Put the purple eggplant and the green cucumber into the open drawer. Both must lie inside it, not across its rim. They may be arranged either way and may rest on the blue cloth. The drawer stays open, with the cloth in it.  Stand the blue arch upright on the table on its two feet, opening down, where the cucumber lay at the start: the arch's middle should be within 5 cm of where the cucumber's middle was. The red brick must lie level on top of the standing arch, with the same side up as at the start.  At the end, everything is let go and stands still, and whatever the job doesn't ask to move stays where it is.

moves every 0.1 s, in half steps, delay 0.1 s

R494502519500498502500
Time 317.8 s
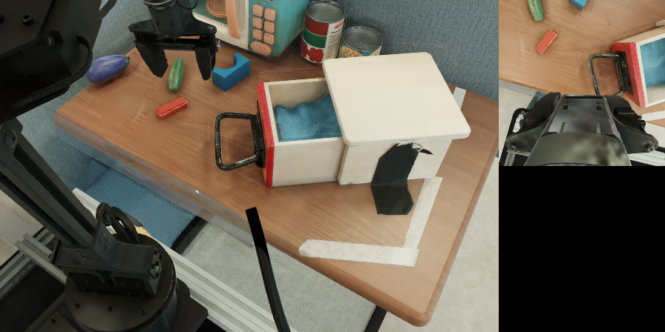C552 R479590356510599502402510519049

R488502538502496502500
R479524571500490504500
R470546596499484506500
R465572606495482509500
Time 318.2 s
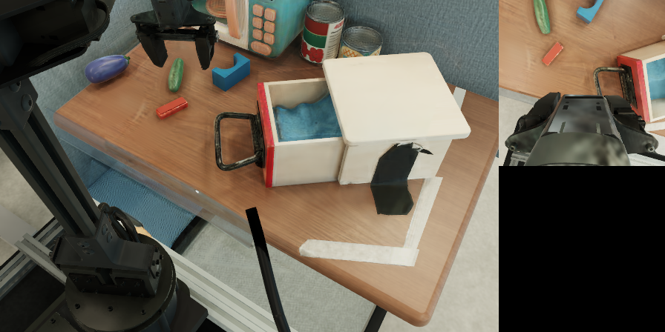C552 R476594368507600502401507514049

R465586606495482511500
R468594596495484509500
R471596586495488507500
R478576561496494504500
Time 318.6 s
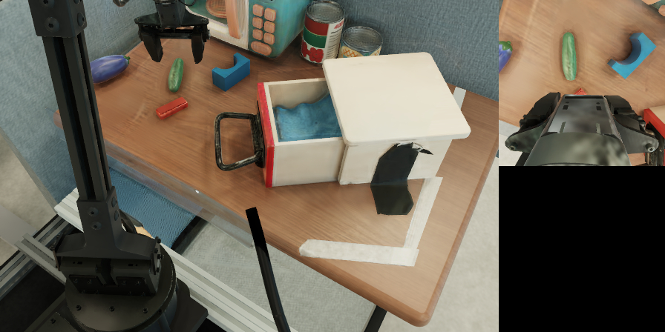C552 R471611387500600500400500503049

R484556538
R490524521
R493506511
R494498505
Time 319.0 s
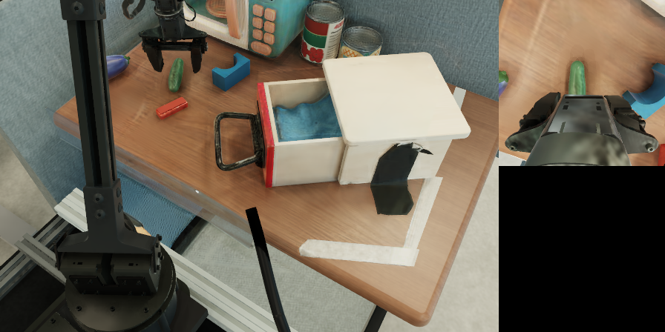C552 R470618391499600498400499502049

R494498505
R495496507
R495496507
R494498505
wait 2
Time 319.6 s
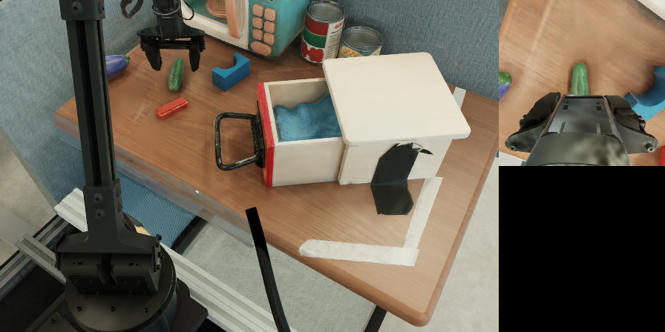C552 R469618392499600499400499501049

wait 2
R500516498
R500532496500498498500
R499536492
R499532492
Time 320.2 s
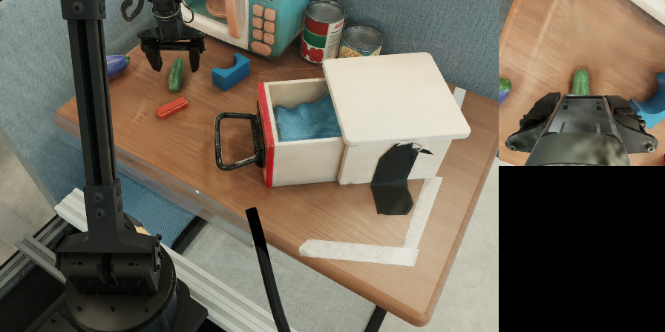C552 R469622393499600501400499501049

R499520494496500500460
R501512494496500500460
R501506494498500500466
R501504494498500498481
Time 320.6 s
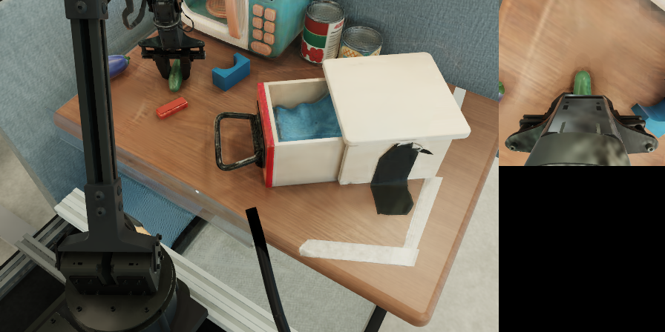C552 R469624393499600501400499501020

R501504494498500498481
R501504494498500500481
R501504494
R502502496
R502504496
R502502498
R500502498
hold
R508478497500508502490
R516454498500516504490
R526424483497534506490
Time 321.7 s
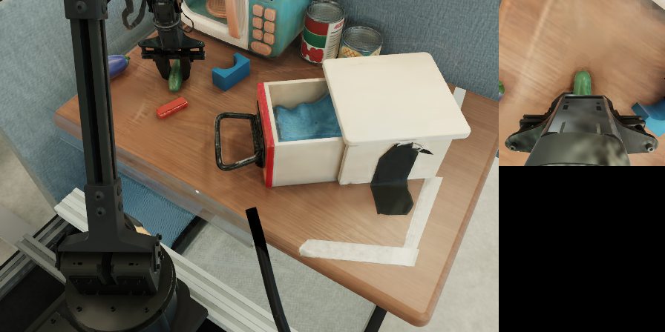C552 R468623391499600498400499503020

R537400470493550509490
R556394458493560511490
R569404446493568511490
R576422438491572511490
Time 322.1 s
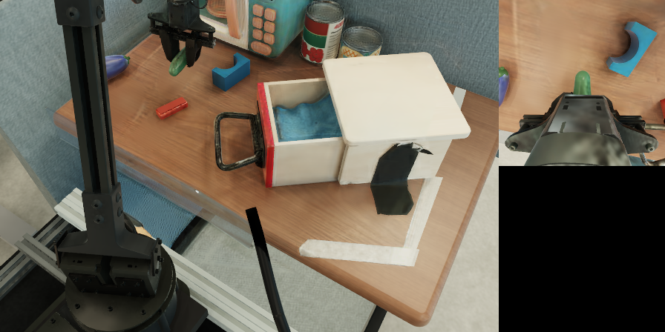C552 R477606383490599491410495543020

R579436433491572513490
R583450431491572513490
R587460430491572511490
R585472434491572511490
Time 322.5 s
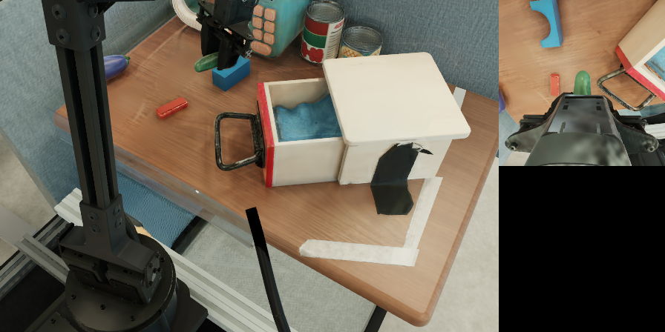C552 R492598370476597489442495581020

R582482441491572511490
R578498457493560509490
R573510472495550507490
R561522487496530502490
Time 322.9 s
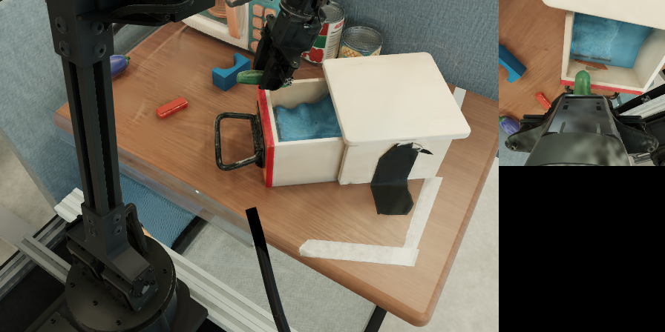C552 R507597360467594495481498598020

R554532496498512500490
R547532505503504494490
R543532505505502489490
R529526507505500475490
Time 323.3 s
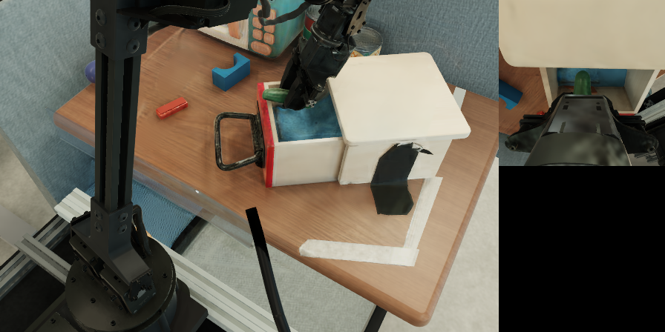C552 R515605360469595497487499599020

R517522506506500459490
R509518505507498449490
R501508508508496447490
R501500512510496459490
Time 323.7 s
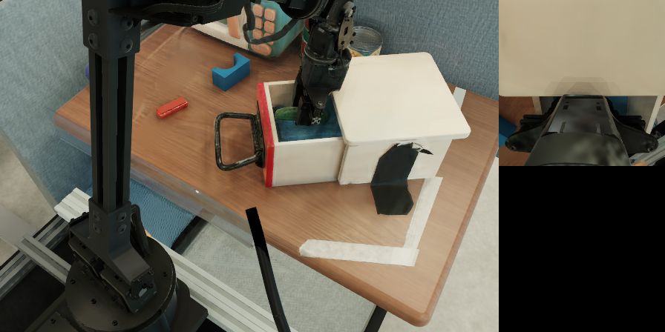C552 R517612360501600499489501599020

R501496510509496473490
R503492508506496485514
R503490508503498494509
R505488508504498496506
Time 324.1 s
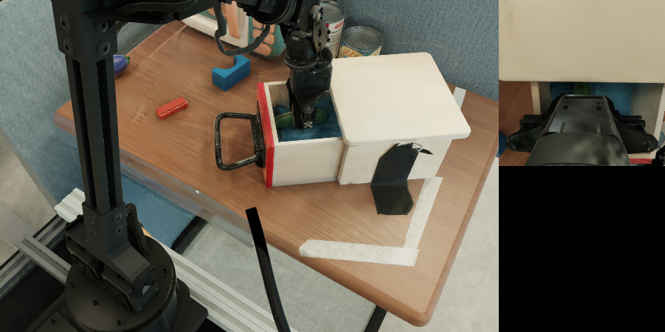C552 R516612360509600500488501599029

R505488508504498496500
R505490508
R505490508
R505490506
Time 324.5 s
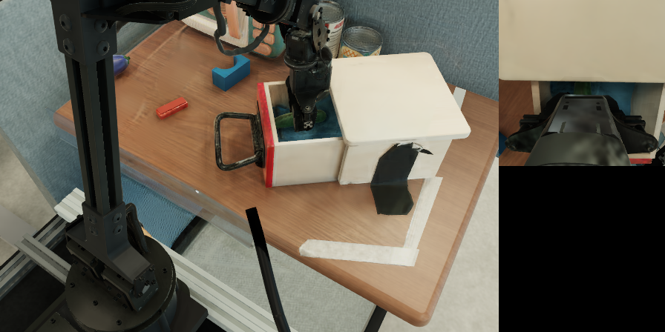C552 R516612360510600500487501599029

R505492506
R502496504
hold
hold
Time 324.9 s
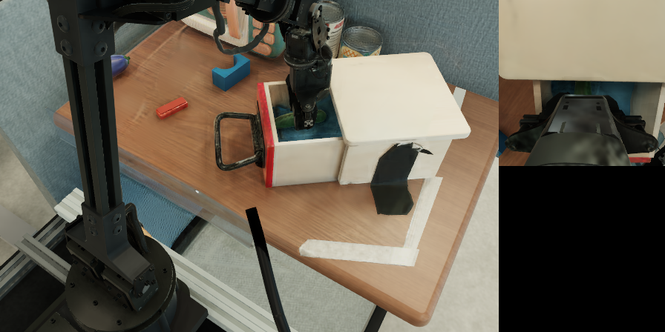C552 R517612360510599501487501599029

hold
hold
hold
hold
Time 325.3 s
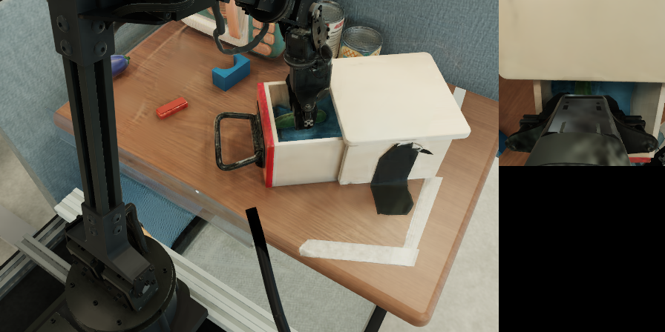C552 R517612360510599501487501599029

hold
hold
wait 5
R494480501
R490460501500502502500
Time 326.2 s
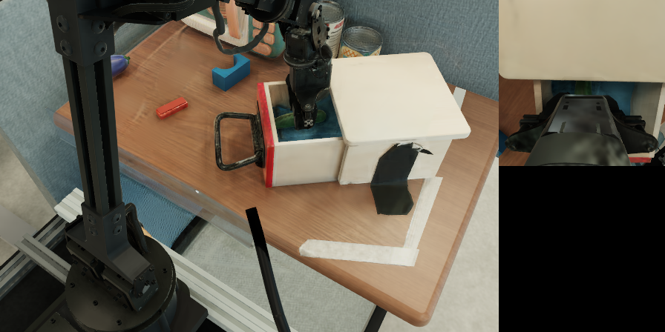C552 R516609360511599502486500599029

R471432507
R451412511502500502500
R421424529502492502520
R398446541502486502520
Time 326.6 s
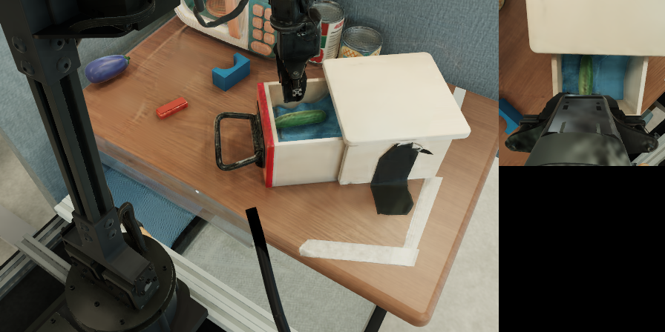C552 R509596363512599502486500599037

R381484549498478504511
R373508554497476506500
R373526556495474507500
R375538556495474509500
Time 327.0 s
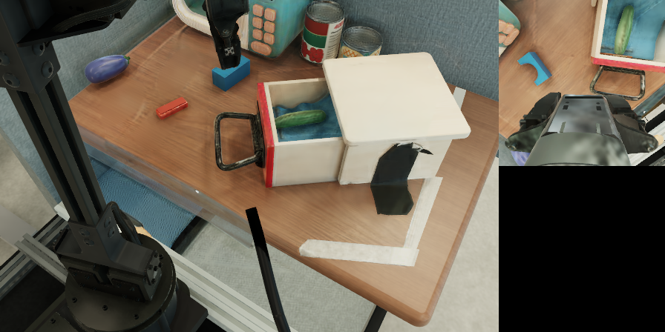C552 R486593373510599505472498596048

R375548556495476509500
R375552552493476507500
R375556552493474507500
R377560552493474509500
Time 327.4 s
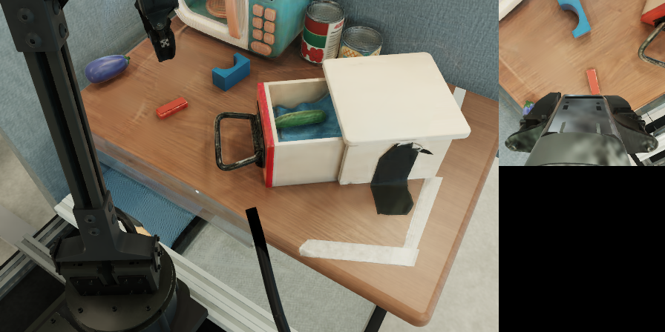C552 R462601385506600504456499590048

R386564546493474507500
R394566540490472505500
R422556526490480505500
R447546514492486505500
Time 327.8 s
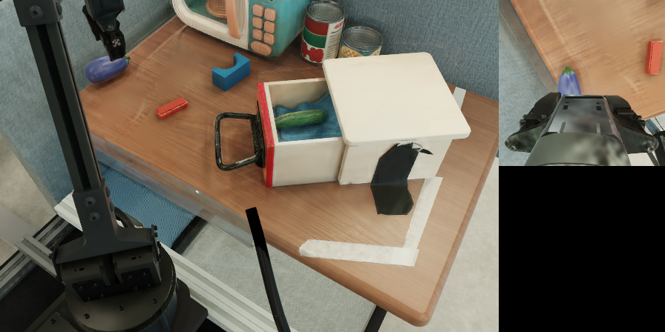C552 R442611394501600503442498582048

R476528505494494503500
R492516499
R498510498
R498508498
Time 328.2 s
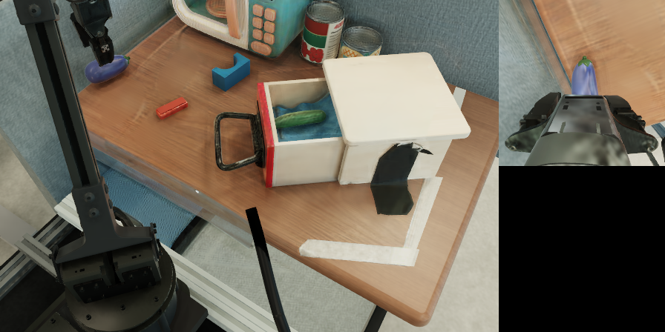C552 R439613395501600503440498580048

R498510496
R497510494
R500506496
R500504496
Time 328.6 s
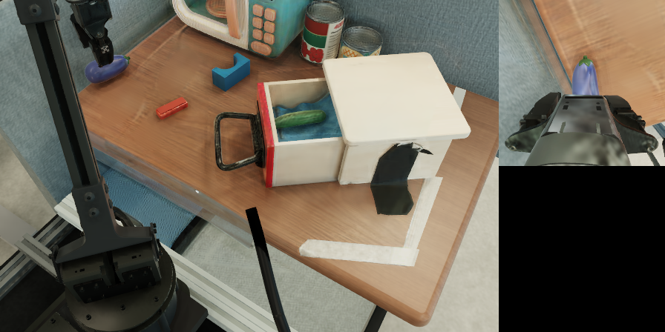C552 R439614395500600502441498580048

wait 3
R500514496
R499524494
R500534496
R500544496
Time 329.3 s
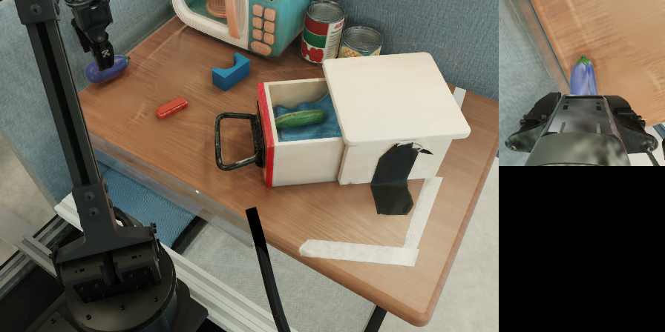C552 R439617395500600501440499580048

R500536498
R500524498
R500516498500502500460
R500514498500502500460
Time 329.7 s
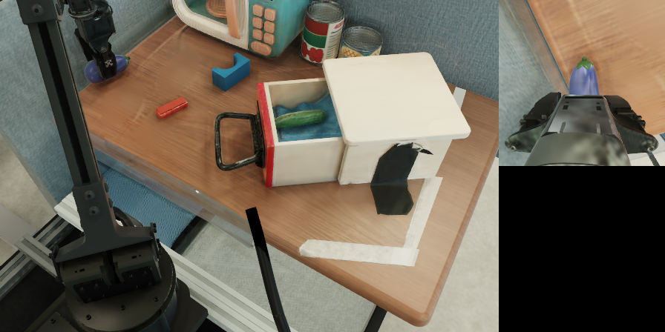C552 R439620395499600503440497580034

R504512496498502498466
R501514494498500498468
R502514496498500500468
R502512496498500500469
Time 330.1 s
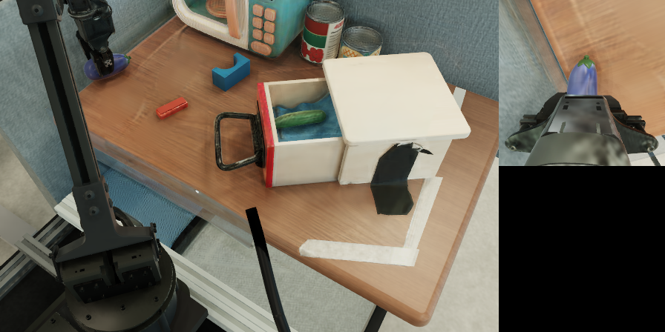C552 R439620395499600503440497580032

R502512496
R502512496
R502510496
R502510496
R519492490496506500490
R535476484494510501490
R562456463488518503490
R583436449487522507490
R603426445489524509490
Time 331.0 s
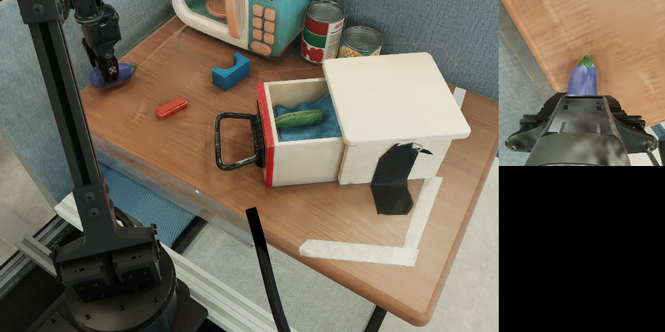C552 R447618387498600492447506585032

R607416446495524511490
R609418444499524510490
R610424442499522512490
R612428440501522512490
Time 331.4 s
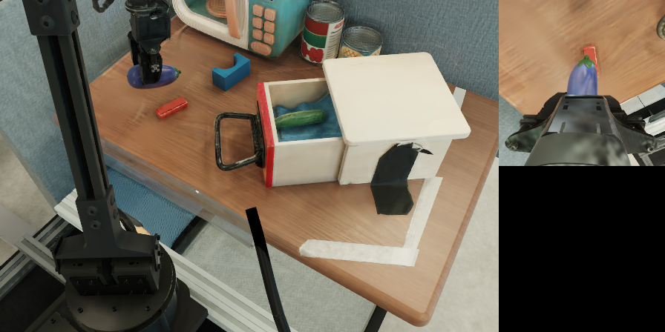C552 R469605373487598485459508591032

R614432437501524512490
R616436435503524512490
R616442435503524512490
R618458439505528513490
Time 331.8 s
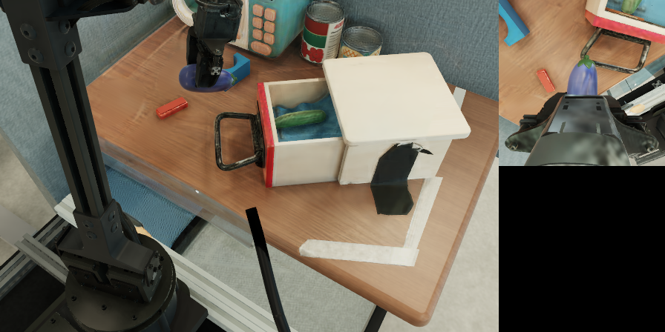C552 R488596362477596485468508594032

R621472445508530517490
R608500460508528515490
R596522476509528511490
R569540489505518508490
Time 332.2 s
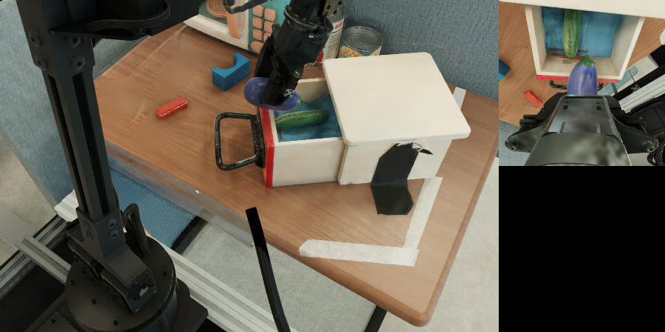C552 R508597353463593492483502599032

R552542496504510504490
R534538502505504491490
R520540502502500484490
R514524500504498465490
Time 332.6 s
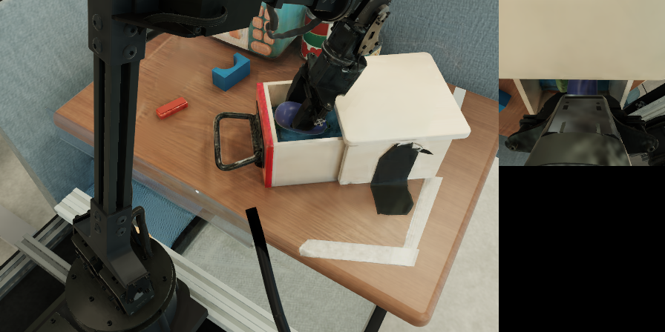C552 R515607354468595497489499599032

R512512499507498451490
R508502503507496455490
R504498502507498467490
R504494502504498481514
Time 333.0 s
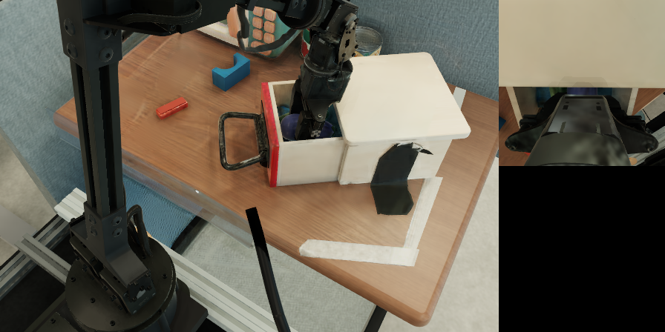C552 R516610354492600500488499599032

R504492502503498494509
R504492500502498496506
R504490502
R504490504
